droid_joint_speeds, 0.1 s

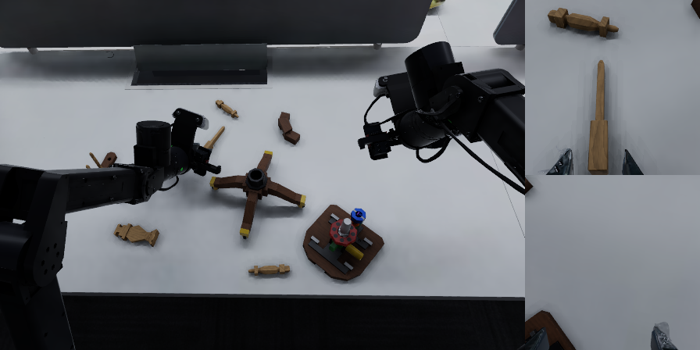R joints 13 97 88 -53 0 0, 414 -219 165, 41 9 -91, 20 -98 0, 64. L joints -13 118 66 17 12 10, 514 155 30, 72 -37 -59, -45 -89 1, 30. Camera 4 4 707, 54 2 -84, -1 -100 -3

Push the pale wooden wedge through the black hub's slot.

[0.00, 0.00, 0.00, 0.00, 0.00, 0.00, 0.26, 0.02, 0.07, 0.06, 0.00, 0.02, 0.01, 0.66]
